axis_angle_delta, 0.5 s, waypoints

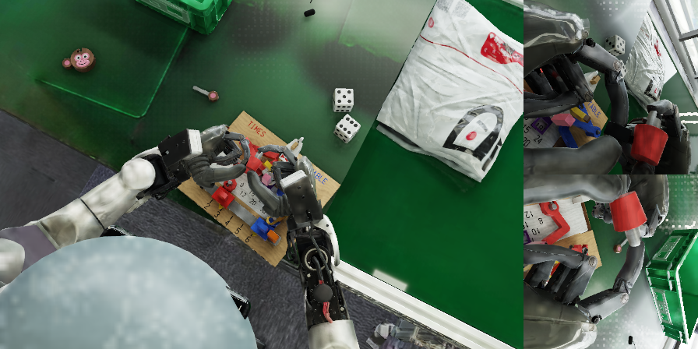R 390 46 218, -9 100 2, 100 9 3, 35, tips 93 96 104, 39 146 135, 15 103 70, -4 109 76, -20 104 68. L 386 70 202, -3 -100 3, -100 3 -3, 9, tips 90 -113 94, 40 -129 128, 15 -102 70, -3 -112 70, -17 -107 70. Camera 141 -94 1157, 24 13 -96, 47 -88 0

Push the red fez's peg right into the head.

right position: 0.0 0.0 0.0; rotation: -0.99 -0.10 0.13 0.6; gripper: 5.0; thumb: 0.1 -0.2 0.0; index: 0.0 0.7 0.1; middle: 0.0 0.0 0.0
left position: 0.0 0.0 -0.2; gripper: 0.0; middle: 0.0 0.0 0.0
